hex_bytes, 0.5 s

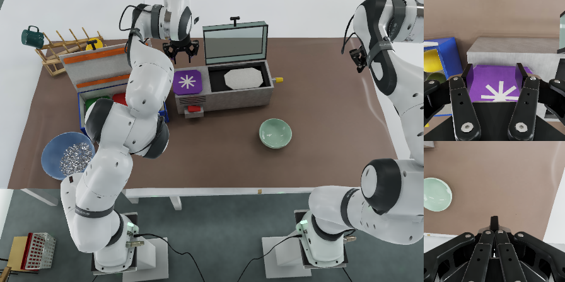R 489 788 658, 1 100 0, 99 -1 11, 0. L -120 973 852, -2 100 0, 99 2 14, 56. Camera 1163, 0 90 44, 100 0 0

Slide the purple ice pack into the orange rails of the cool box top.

800800800800800800FFF7EC8029057F47E88065C5
